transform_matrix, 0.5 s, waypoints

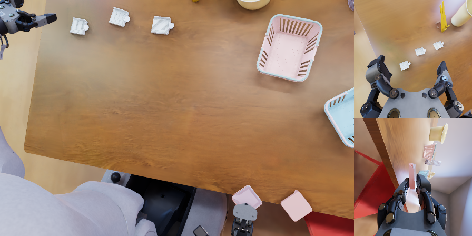R 135 -324 64, 90 20 -38, 37 8 93, 17. L 452 344 238, 77 -23 -59, -26 -97 3, 121. Camera 323 -276 854, -4 26 -97, 35 -90 -26
right matrix: -0.213 0.368 0.905 0.135 0.977 0.081 0.197 -0.324 0.000 0.926 -0.377 0.064; gripper: 0.017
left matrix: 0.579 -0.258 0.774 0.452 -0.128 -0.966 -0.226 0.344 0.805 0.032 -0.592 0.238; gripper: 0.121

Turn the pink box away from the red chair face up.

right matrix: -0.215 0.136 0.967 0.135 0.977 0.030 0.213 -0.323 -0.001 0.990 -0.139 0.031; gripper: 0.012
